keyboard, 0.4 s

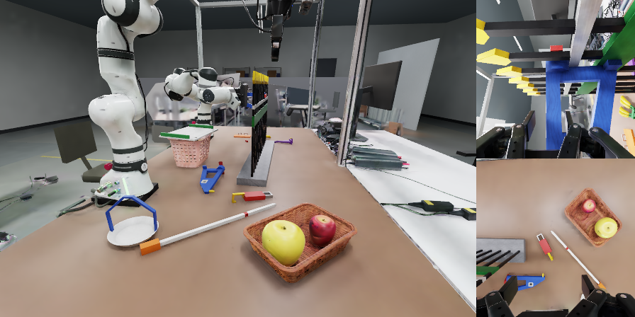R 115 -72 752, -3 100 0, -15 0 -99, 88. L 71 55 1439, 63 0 78, 0 100 1, 46. Camera 454, 0 32 95, 100 0 0

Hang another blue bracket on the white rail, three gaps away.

L> a19 s23
